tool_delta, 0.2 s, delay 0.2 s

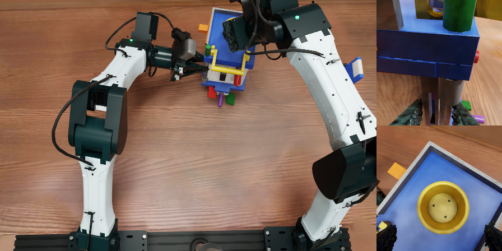R 125 642 463, -25 80 54, 91 1 41, 70. L 46 765 439, 97 24 -4, -5 1 -100, 22. Camera 899, 0 95 33, 100 0 0

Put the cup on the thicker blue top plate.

R513503481500505500501 L500500500500500500498
